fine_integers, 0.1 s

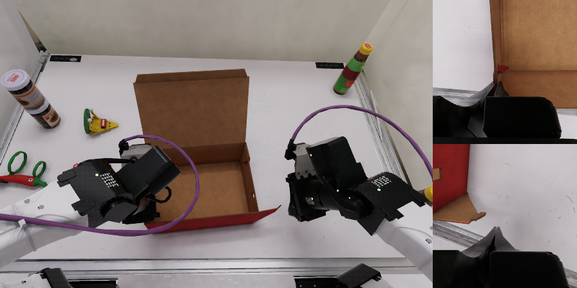R 181 -197 95, 33 28 -90, 31 -93 -17, 0. L 175 139 100, 37 4 -93, 10 -100 0, 5. Camera -1 5 702, 51 -4 -86, -2 -100 4
18094,-19690,9467,-28261,-4023,-5524,0,17525,13878,9981,-30629,-1534,-5955,495

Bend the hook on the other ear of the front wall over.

18693,-18794,8824,-28175,-3948,-5896,0,17530,13855,9960,-30634,-1532,-5951,0
